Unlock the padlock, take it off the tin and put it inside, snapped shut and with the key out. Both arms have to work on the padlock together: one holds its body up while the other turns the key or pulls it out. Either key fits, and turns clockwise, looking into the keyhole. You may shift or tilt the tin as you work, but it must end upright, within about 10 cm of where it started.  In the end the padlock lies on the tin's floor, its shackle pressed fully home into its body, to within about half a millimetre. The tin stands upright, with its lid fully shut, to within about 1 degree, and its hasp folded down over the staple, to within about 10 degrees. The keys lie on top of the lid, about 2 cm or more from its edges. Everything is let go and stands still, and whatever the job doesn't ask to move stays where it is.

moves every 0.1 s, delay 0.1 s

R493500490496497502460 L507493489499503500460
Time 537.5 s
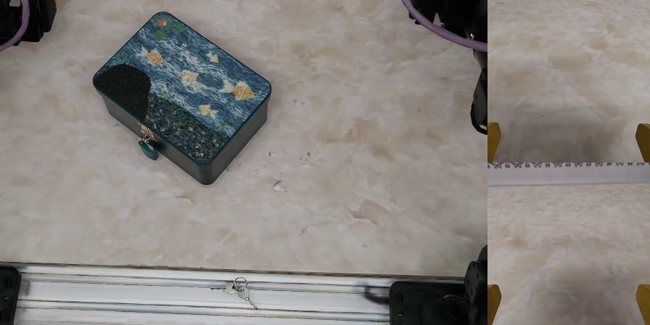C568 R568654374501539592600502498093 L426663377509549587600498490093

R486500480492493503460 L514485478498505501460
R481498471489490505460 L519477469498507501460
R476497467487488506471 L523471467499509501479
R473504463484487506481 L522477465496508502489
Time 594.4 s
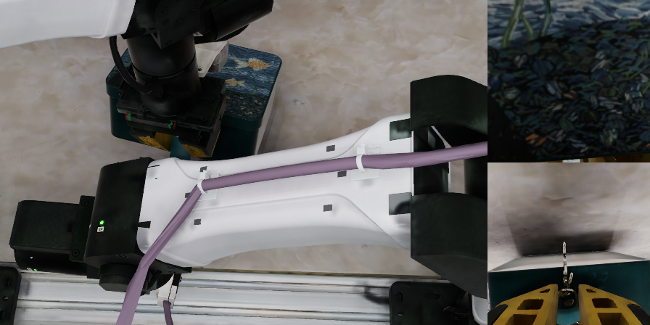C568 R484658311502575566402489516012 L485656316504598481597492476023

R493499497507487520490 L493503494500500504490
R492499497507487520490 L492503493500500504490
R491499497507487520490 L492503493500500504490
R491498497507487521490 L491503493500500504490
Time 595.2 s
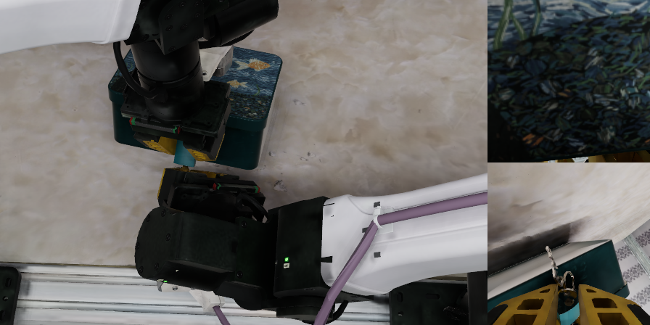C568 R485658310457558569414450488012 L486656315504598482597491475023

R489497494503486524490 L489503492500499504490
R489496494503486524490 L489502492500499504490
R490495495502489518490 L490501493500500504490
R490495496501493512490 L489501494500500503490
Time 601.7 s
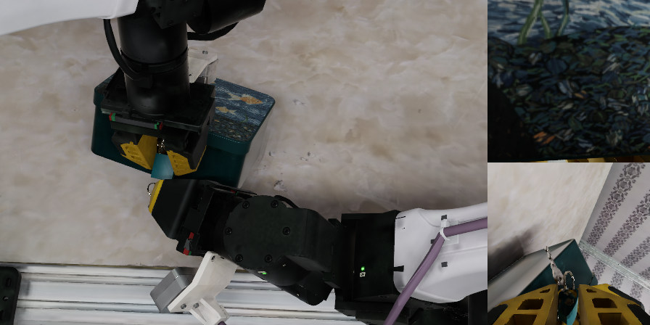C568 R480651304423539550447417483012 L481650308498592462597492477023

R500499502
R500496502498500503490 L500498500497501497490
R500493502496499505490 L500495500495502494490
R500490502495499507490 L501493500492503492490
R500489502494499508490 L501491498491504491490
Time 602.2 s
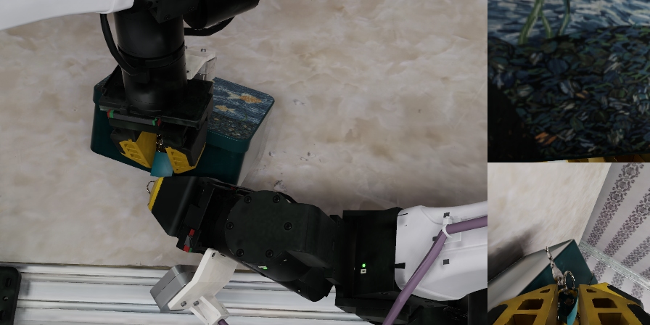C568 R480650304422539549448416485012 L481649309501591459597489477023

R500488500493499510490 L501491498490505490490
R500487500493498511490 L501490497490505489490
R501489500495499509490 L501491496492505491490
R501492499497499507490 L502493495495505493490
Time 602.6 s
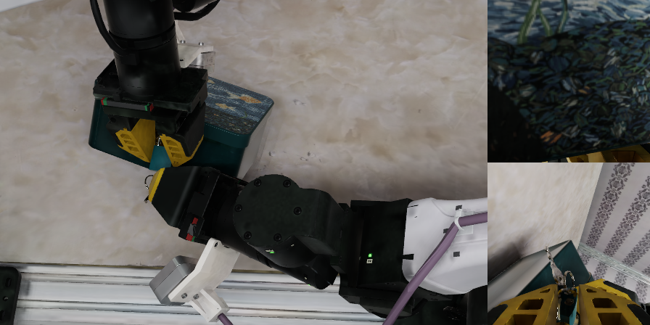C568 R480648305420538546453412489012 L481648310506587451595481477023

R501493498498500506490 L501495495497504495490
R501494498499500505490 L501496496498503497490
R501495499500500505490 L501496496498503497490
R501495499500500505490 L501496496498502497490
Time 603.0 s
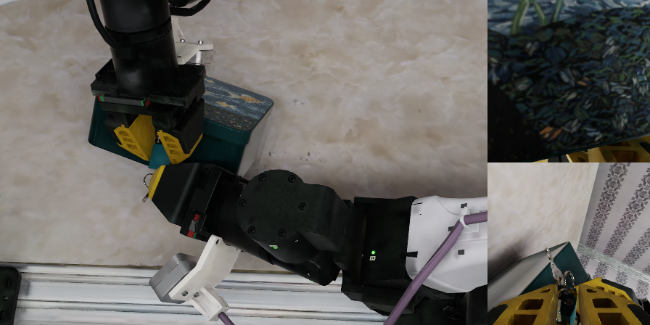C568 R480647305419537545455411491012 L481647310508586449595478477023

R501496499500500504490 L501497496499502497490
R501496499500500504490 L501497496499502498490
R501496499500500504490 L501497497
R501496499500500504490 L501497497
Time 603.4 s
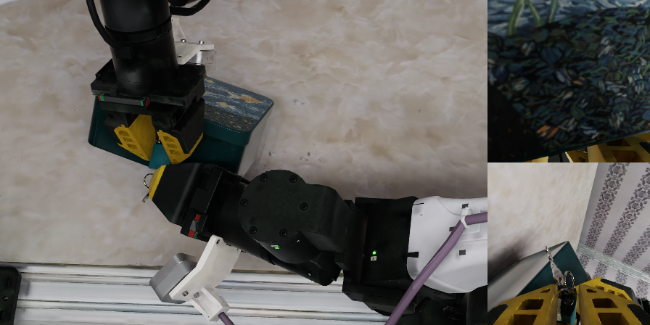C568 R480647305418536545455411491012 L481647310508585449594477476023

R501496500500500504490 L501497497
R501496500500500504490 L500497497
R501496500500500504490 L500497497
R501496500500500504490 L500498497
R501497500500500504490 L500498497
R501497500500500504490 L500498497
R501497500500500503490 L500498497
R500497500500500503490 L500498497
R500497500500500503490 L500498497
R500498499501502496490 L500499497501501500490
R500499499502503489490 L500499497503501500490
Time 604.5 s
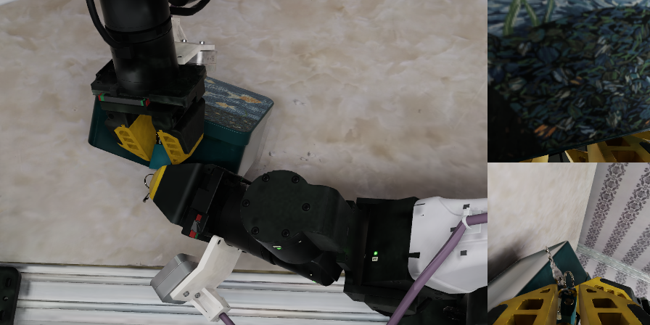C568 R480647304418536545456411491012 L482647309508585448594476476023

R500501499502505482490 L500500497505500501490
R500502499503506477490 L499501497507500502490
R501504500504507475490 L500502497509500502490
R502504500505507474490 L501503498511499502490
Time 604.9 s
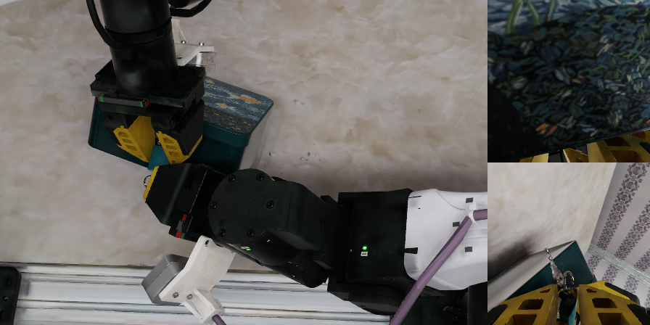C568 R480647304426549547442419494012 L481647309507585448594478476023

R502505502506508474490 L501503500512499502490
R504506504507509473490 L502504502513499502490
R506507505508510472490 L504505503514499501490
R507508506508510472490 L506505503515499500490
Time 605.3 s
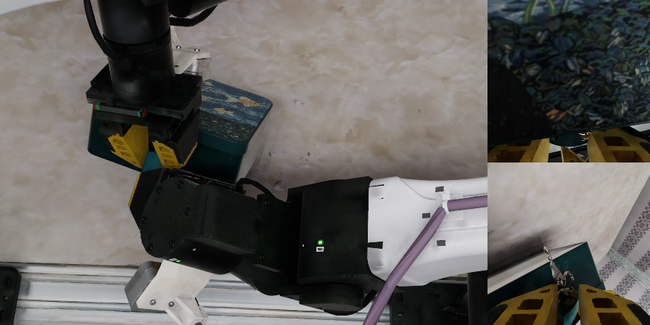C568 R478647302442564550425434497012 L479647307502588452595484475023

R509507506508510472490 L507505504515498499490
R510507507509511472490 L509505505515498498490
R511506507509511471490 L510504505515498497490
R512506507509512471490 L511504505515498497490
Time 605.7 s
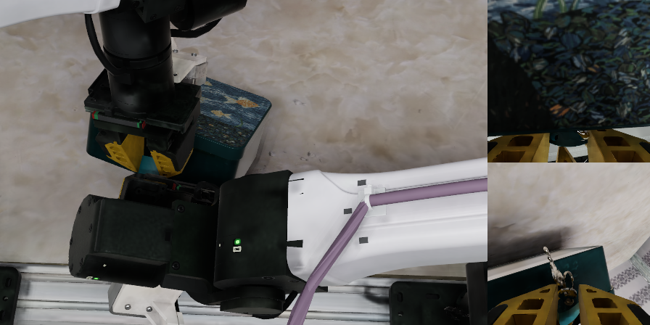C568 R477649302463576554411454503012 L478648307498591459596490474023

R514505507509512471490 L512503505514498496490
R516505507510511471490 L513503506514497495490
R517505507510511470490 L514502506514497494490
R518504508510511469490 L515502506514497494490
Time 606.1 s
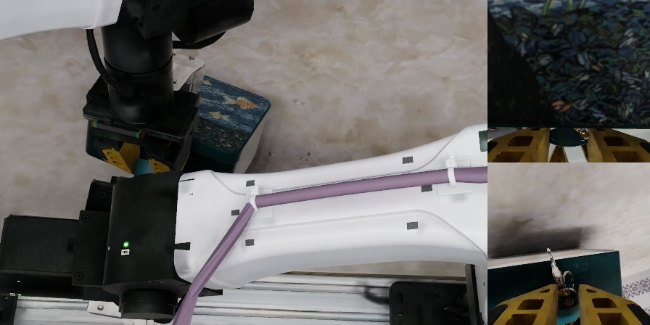C568 R476650302486581557404475512012 L477649307494594465596496473023

R518504507510511469490 L516502506514496494490
R519503507510510468490 L517501505514496493490
R520502506509507474490 L518500505512496491490
R521500506509503480490 L519498505510497490490
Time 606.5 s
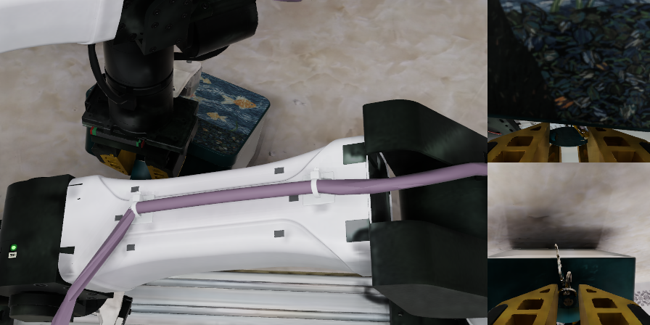C568 R475652302509581558403494524012 L476651307490596472596502474023

R522499506508500484490 L520497504508497489490
R520498505507499485490 L518497504507497490490
R518499505507498486490 L517497504507497491490
R518499505507498486490 L516498504507498491490
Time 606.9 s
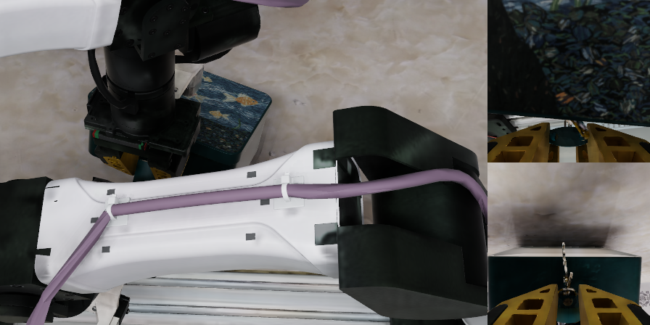C568 R476652302514580559404497527012 L477651307492596474597501474023

R517499505507497486490 L516498504507498491490
R518499505506497486490 L516498504507498491490
R517500503506497486490 L516498504507498491490
R516501501506497486490 L516498504507498491490
R516502498507497486490 L516498504507498491490
R515504496506497486490 L516498504507498491490
R514505494506497486490 L515498505507498491490
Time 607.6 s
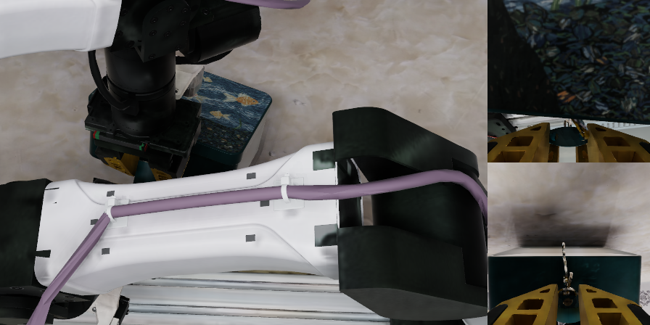C568 R476652302514580559404497527012 L477651307492596475597501474023

R513506492506497486490 L515498506506498492490
R513508491505498486490 L516498508506498492490
R513509489504498486490 L515498509506498492490
R512510489502498487490 L515499509505499492490
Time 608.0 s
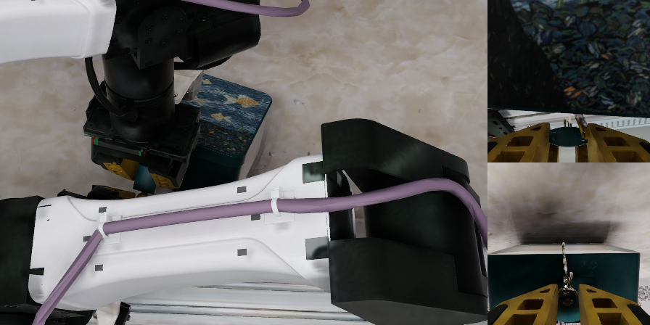C568 R476652301515577562404497527012 L477650306493597475597501475023

R510511487501498488490 L514499510505499493490
R509513484500497488490 L513500509504499494490
R508514482500497489490 L512500509504500494490
R507513483499497489490 L511500508504500495490
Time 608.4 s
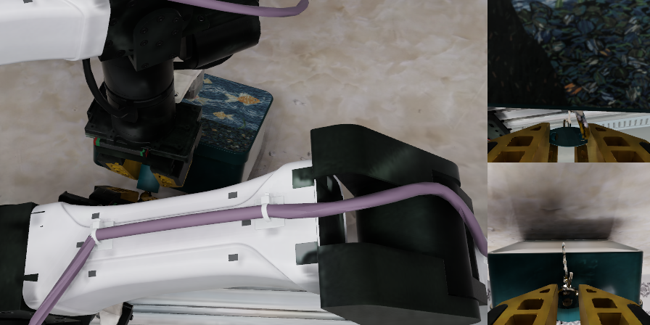C568 R477652301518575564404499528012 L478650306495597477597499476023

R506513483498497490490 L509500508503500496490
R505513483497497491490 L507500507503500497490
R504513483497497492490 L506500506503500497490
R504513483497497492490 L505500506503500497490
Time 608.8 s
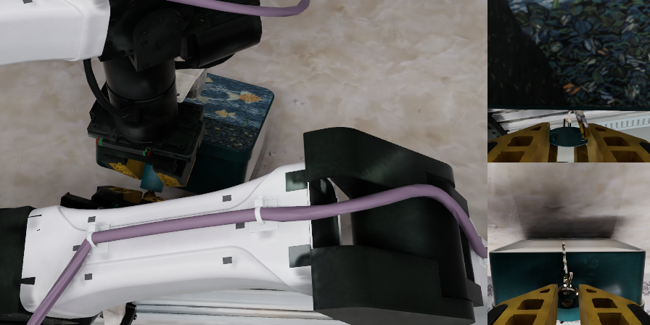C568 R478652301520574565404500528012 L479650306497597477597498476023

R504513483497497492490 L505500506503500497490
R502512483497497493490 L504500505
R501512483496498495490 L502500505
R500511485495498497490 L502499506
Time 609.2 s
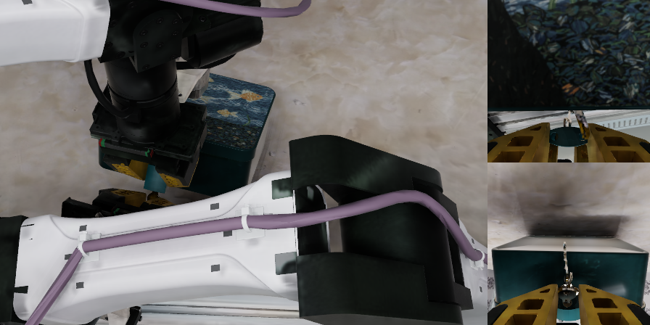C568 R479652301523571567404504528012 L480650306498597477597496476023

R500511486494498498490 L502499507
R500510486494498498490 L502499507503500499490
R500511486494498498490 L502499507503500499490
R500510486490500500490 L502499507503500499490
R500510485487501501490 L502499507503500499490
R500510484484502502490 L502499506503500499490
R499510482482502503490 L502499506503500499490
R498511479482502503490 L502499505
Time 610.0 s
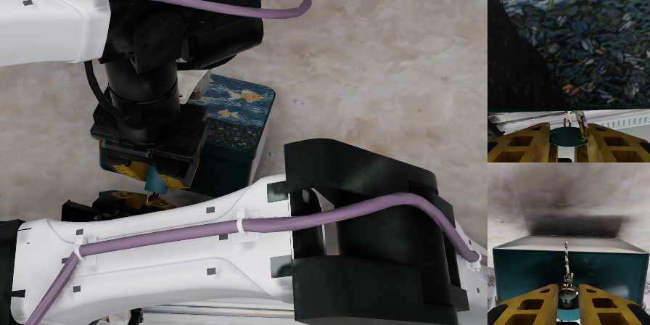C568 R479652301524571566404506528012 L480650306499597477597496476023

R497512476483502504490 L500499504
R496513474485501504490 L500499504
R495513475488500503490 L499498503
R498507483492499501490 L494499499499500503490
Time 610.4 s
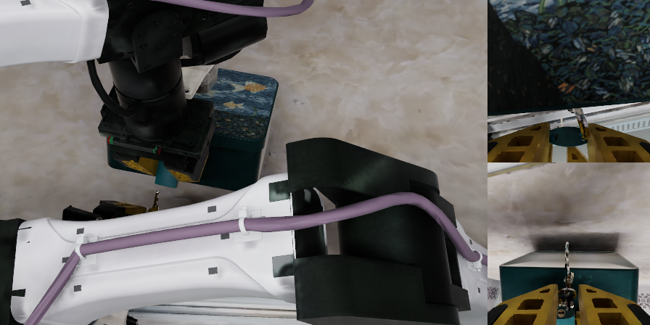C568 R478655297522577560404505529012 L483650308504598481597491475023

R503504491495500499490 L487500495497500507490
R505502496496501498490 L487501494497500507490
R506502497496501497490 L487501494497500507490
R507502497496501497490 L487501494497500506490
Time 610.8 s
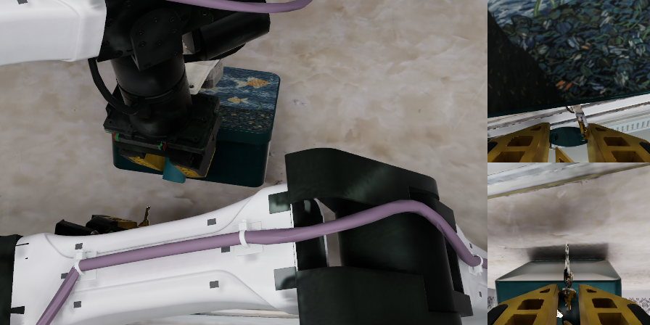C568 R476656294519579558404503528012 L484650308505598481596490475023

R507501497496500497490 L489501494497500506490
R507501498497500497490 L491501496498500505490
R506500500498500497490 L494501498498500503490
R506499501499500497490 L497502499
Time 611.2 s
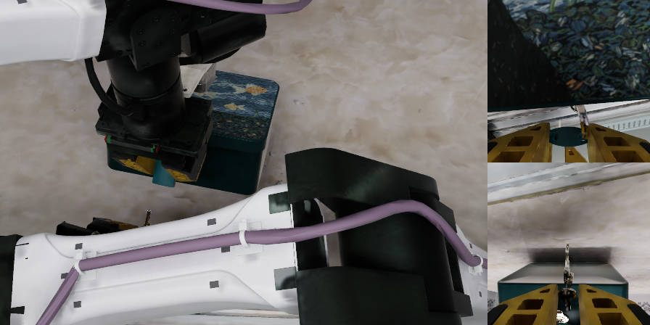C568 R476656293520580556404504528012 L482650307501598480597494476023

R505499501 L499502500
R505499502 L500502500
R505498502 L501502500
R505498502 L501502500
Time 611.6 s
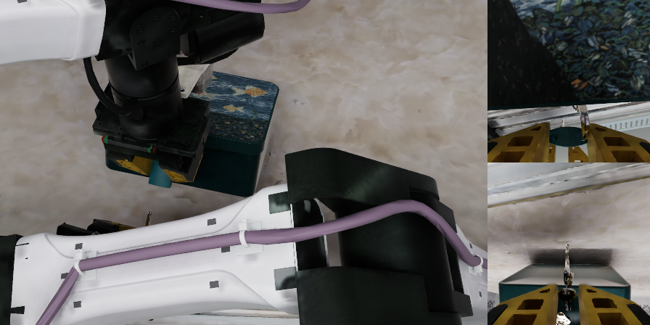C568 R477657293520581555404505528012 L481650307500598479597494476023

R504498501 L501502500
R503499501
R502499501
hold
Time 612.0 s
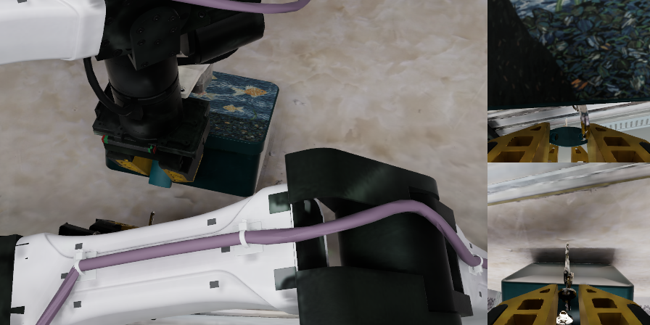C568 R477656293521581555404506528012 L481650307500598479597494476023

hold
hold
hold
hold
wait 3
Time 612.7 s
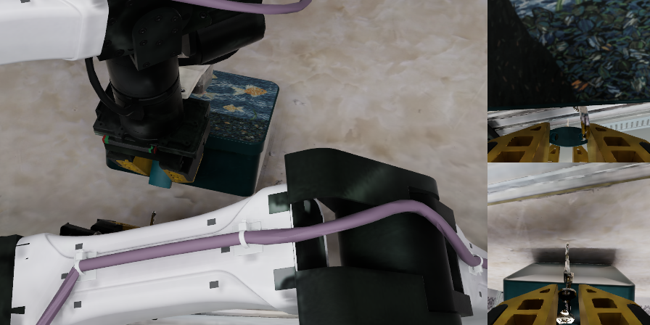C568 R478656293522580555404507528012 L481650307500598479597495476023

hold
R513495501501496508490
R527492503503492515490
R533487506504489523490
R520481507504486532490
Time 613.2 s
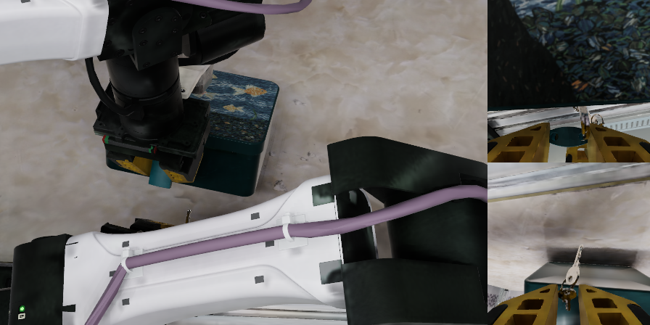C568 R490657294521580557404508525012 L481650307500598479597495476023

R510485508504485535490
R507489510504485534490
R493491506504489527490
R492489507504489527490 L500504496501500500490
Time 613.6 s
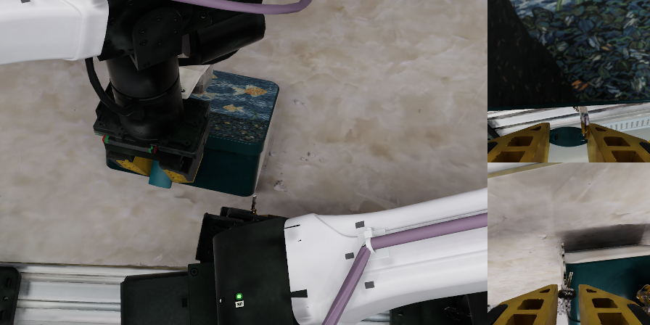C568 R505654297495580560402484512012 L481650307500598479597495476023

R497488510505488529490 L499508491501500501490
R511490515500495524490 L498514486504499501490
R514486518496503518490 L497519482507498501490
R511487520491511511490 L498520481512498500490
